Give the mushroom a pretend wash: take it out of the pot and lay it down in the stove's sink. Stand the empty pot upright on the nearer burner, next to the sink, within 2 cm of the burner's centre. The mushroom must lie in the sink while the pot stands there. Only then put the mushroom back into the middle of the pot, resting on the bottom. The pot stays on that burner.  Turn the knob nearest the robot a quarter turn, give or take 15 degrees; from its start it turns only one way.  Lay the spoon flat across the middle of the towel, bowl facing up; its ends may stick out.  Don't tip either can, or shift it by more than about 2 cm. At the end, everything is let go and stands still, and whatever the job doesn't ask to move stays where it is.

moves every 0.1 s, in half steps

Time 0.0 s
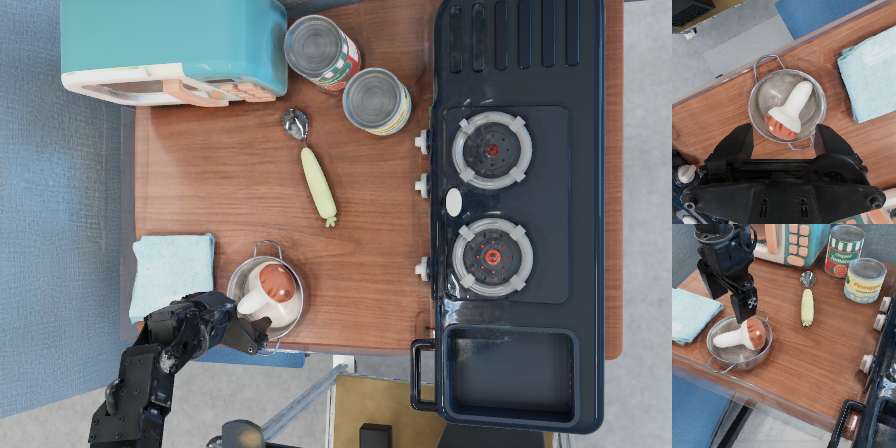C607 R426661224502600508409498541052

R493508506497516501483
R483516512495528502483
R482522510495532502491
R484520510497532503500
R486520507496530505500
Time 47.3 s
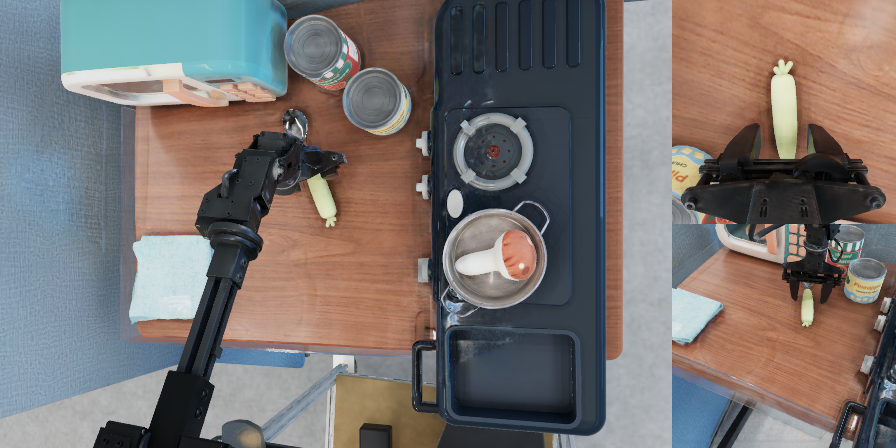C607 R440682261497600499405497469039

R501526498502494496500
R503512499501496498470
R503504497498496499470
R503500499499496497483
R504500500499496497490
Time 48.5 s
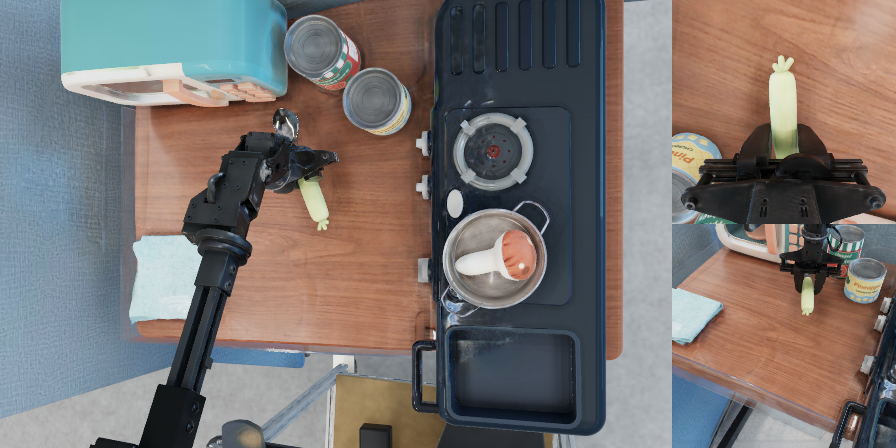C607 R439676261498600501406498467020

R504486495
R504496495
R505498498
R506498496
R504496495
R505498498
R506498496
R505496498
R503498497
R505496498
R506496496
R506496496
R487492481496502498490
R468488463496506498490
R457484456499510497490
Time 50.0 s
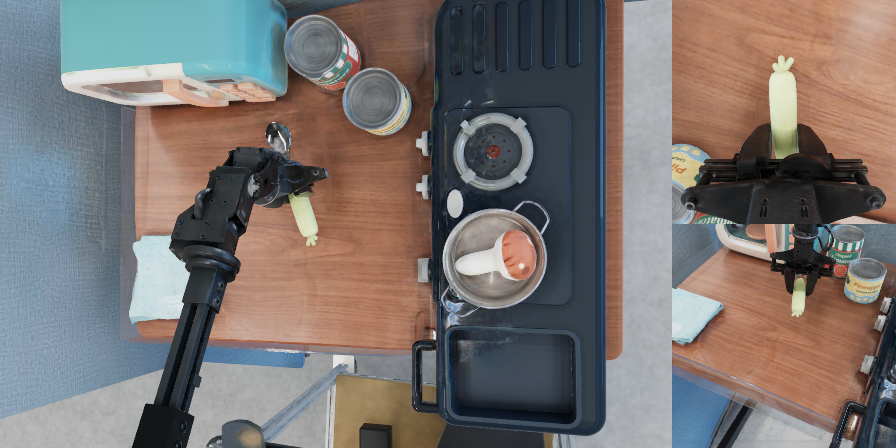C607 R436674255497600498404497471020

R447484452502508496490
R447486452501508498490
R466488469
R463490474501504498490
R451492468503510497490
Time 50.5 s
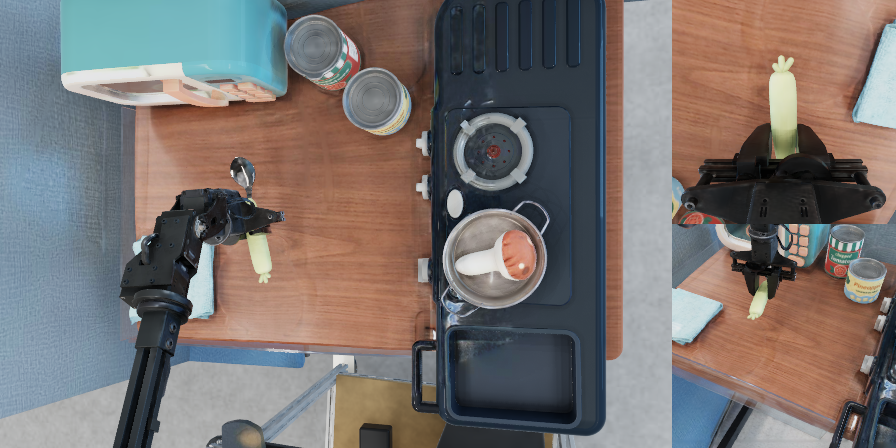C607 R424673245498600498402497481020

R441492462501508498490
R459492474
R461492475503504499490
R450492466501510498490
R439490461501508498490
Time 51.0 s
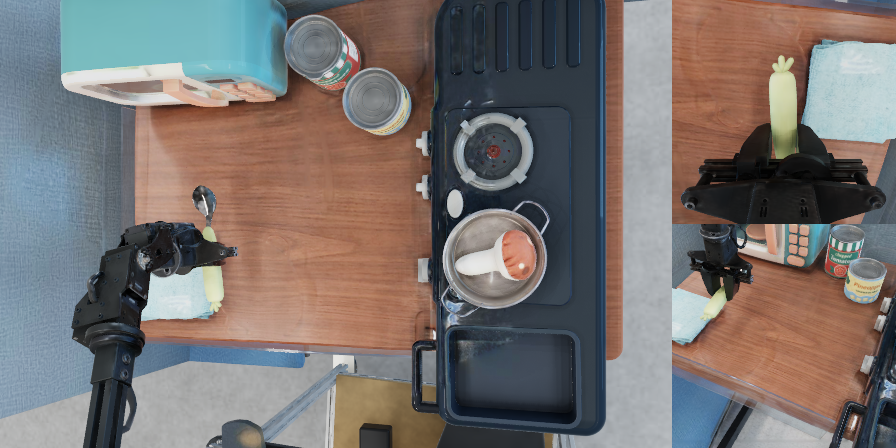C607 R410672237498600497400497491020

R459492474
R462494474501504498490
R451494468501510498490
R442492464503508499490
R462492474
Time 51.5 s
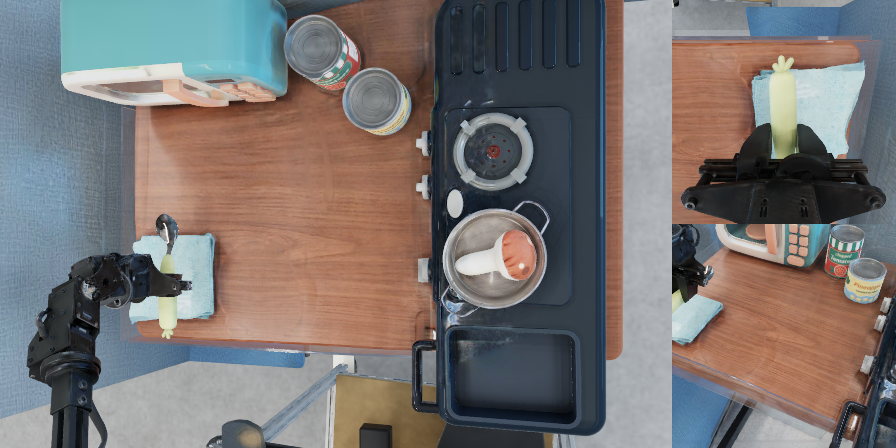C607 R397671229498600497400498499020

R478512485
R486530491
R491534491
R493528492
R494522495
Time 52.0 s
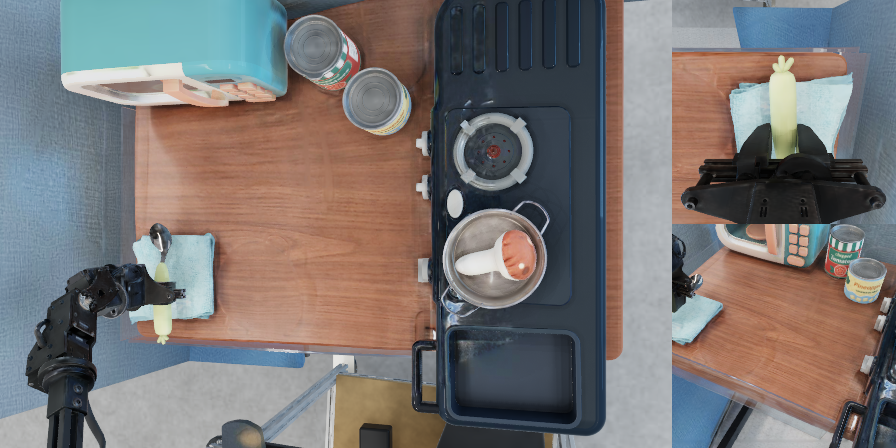C607 R393676227497600499400497499020

R497514497
R500512500
R504512502
R504514502
R502516501
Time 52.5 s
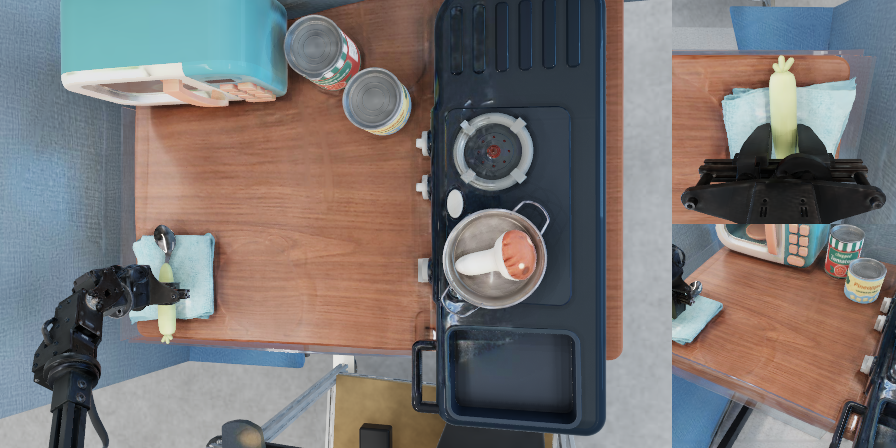C607 R393679226497600499400497499020

R502516501
R504512502
R503506499501500498517
R503502499499500497517
R503500499499500497511
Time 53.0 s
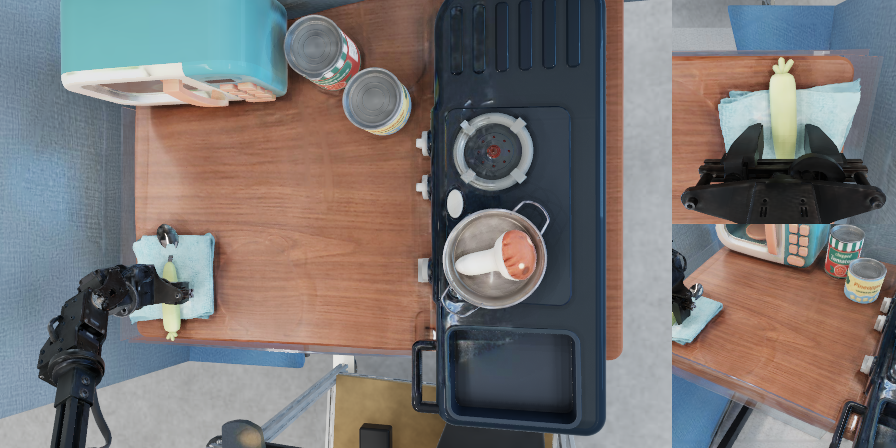C607 R393682226497600499400497500035

hold
hold
hold
R503498503
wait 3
R501470507
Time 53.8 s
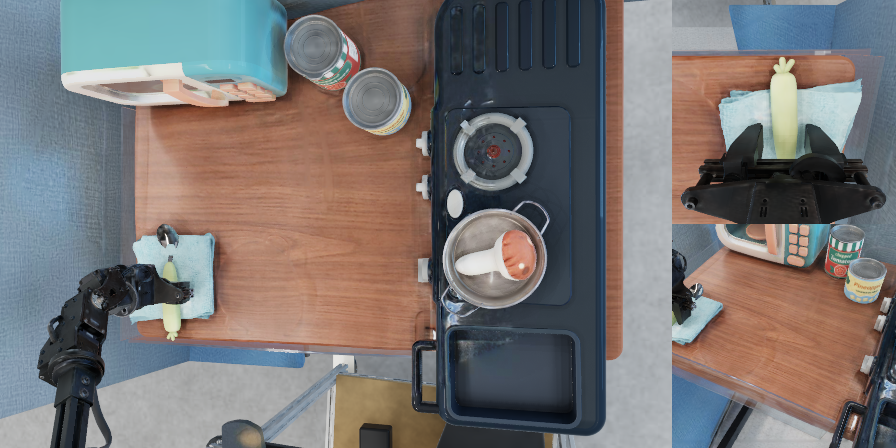C607 R393682226498600499400498500035

R501438512
R521420498
R538406489505498503500
R542426484
R537450486
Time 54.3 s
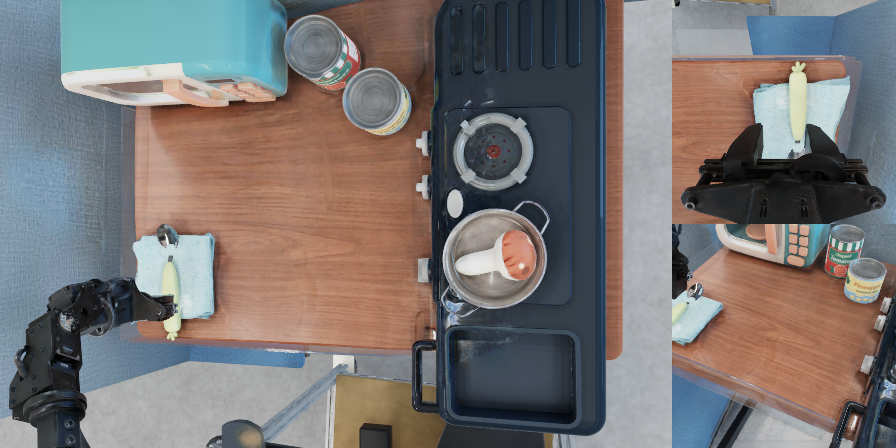C607 R398664224498600500400498499035

R522476490
R512494497
R508498497
R505498498
R505498498
R505500498
R505498498
R505498498
R505498498
R505498498
R505500498
R504498500
R505498498
R505498498
R505498498
R507500499
R507500499
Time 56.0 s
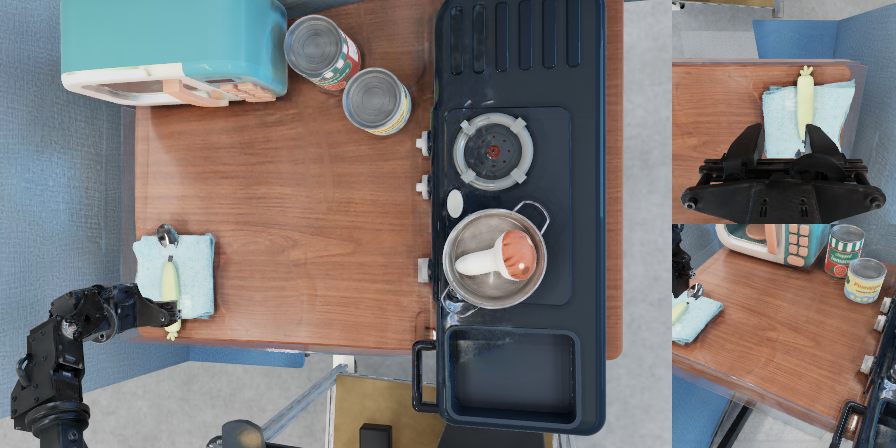C607 R400663223498600499400498499035

R504498500
hold
hold
hold
hold
hold
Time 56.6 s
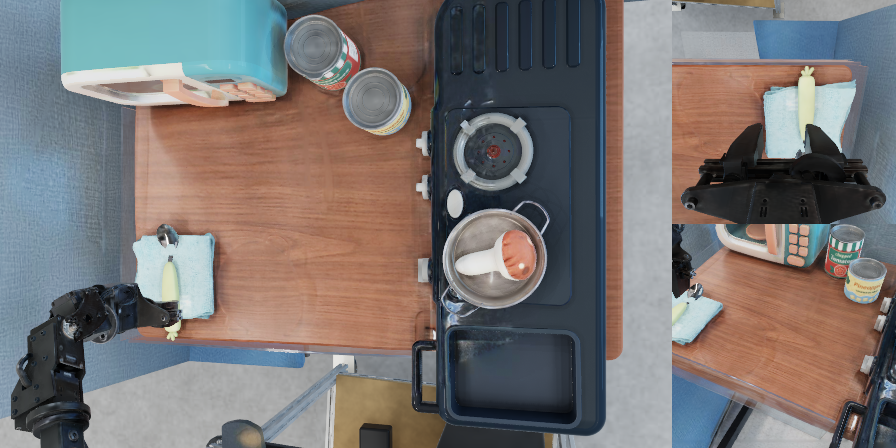C607 R400663223498600499400498499035

done
